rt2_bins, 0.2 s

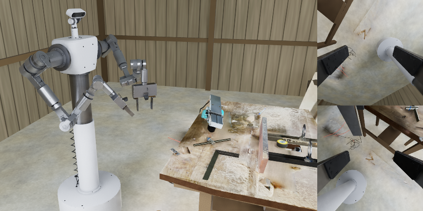R 427 -53 167, 46 43 -78, 69 -72 0, 94. L 488 55 164, 0 -1 -100, -73 -68 1, 94. Base. Head 0 28. Camera 1272 -1672 875, -34 87 -34, 93 37 0

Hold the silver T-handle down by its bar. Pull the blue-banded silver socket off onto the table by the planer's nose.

0 128 128 128 128 128 128 0 128 128 128 128 128 128 0 135 129 127 128 128
